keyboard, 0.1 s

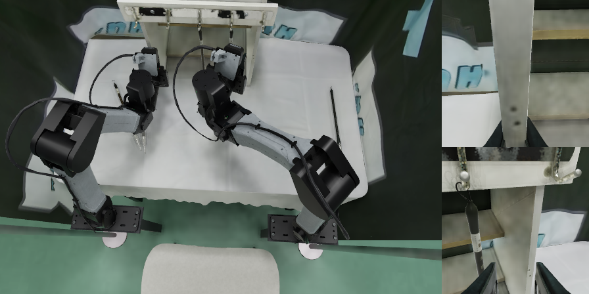R 48 607 463, 39 7 92, 92 -4 -39, 30. L -206 737 552, 3 16 99, 100 1 -3, 12. Camera 871, 1 95 32, 100 -1 0

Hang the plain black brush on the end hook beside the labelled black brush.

R> d9 f3 s1 k1 L> x6
